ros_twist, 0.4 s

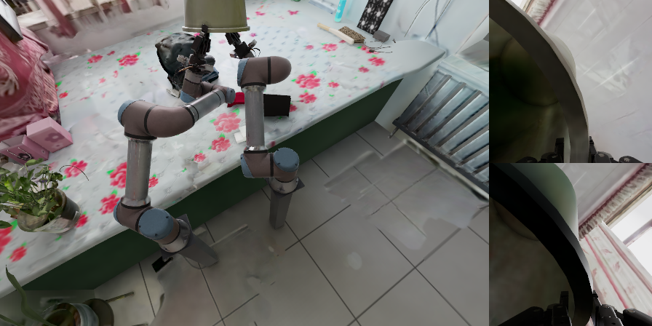R 724 -369 494, 55 33 76, 73 -64 -25, 26. L 510 -208 603, 14 -58 80, -64 56 53, 26. Camera -400 35 1016, 51 -18 -84, -45 -89 -8

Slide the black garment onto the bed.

right_twist: {linear: {x: -0.154, y: 0.229, z: -0.052}, angular: {x: 0.65, y: 0.79, z: 0.11}}
right_gripper: {position: 0.000}
left_twist: {linear: {x: 0.003, y: 0.072, z: 0.168}, angular: {x: 0.65, y: 0.79, z: 0.11}}
left_gripper: {position: 0.000}
